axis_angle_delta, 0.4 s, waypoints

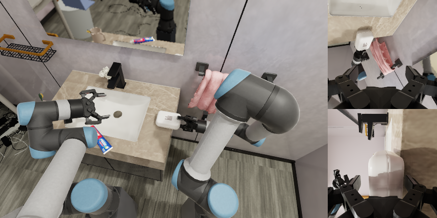R 417 -94 34, 18 98 0, 0 0 -100, 80. L 341 235 282, 49 -72 -50, 85 25 47, 85. Camera -104 -26 945, 55 1 -83, 4 -100 1

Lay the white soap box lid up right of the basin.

right position: -0.5 -2.7 0.1
left position: 0.0 0.0 0.0; gripper: 8.5
